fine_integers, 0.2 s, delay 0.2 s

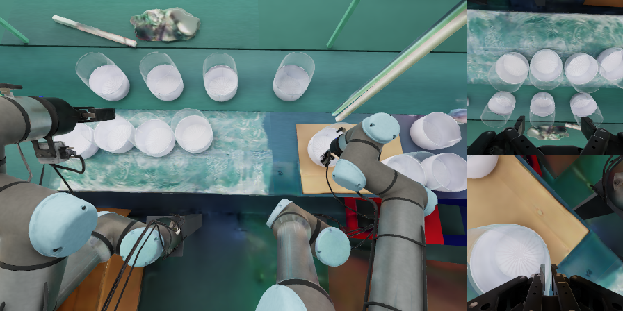R 313 -346 149, 0 0 -100, -70 71 0, 11. L 368 368 429, 48 0 -88, 0 100 0, 88. Camera 140 8 910, 23 0 -97, 0 -100 0
31263,-34640,14924,-11873,29082,64,1135,36765,36764,42866,-32,26450,56,8758

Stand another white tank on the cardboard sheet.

39469,-48027,16751,-5649,30912,49,6,36766,36765,42868,-31,26450,57,8760
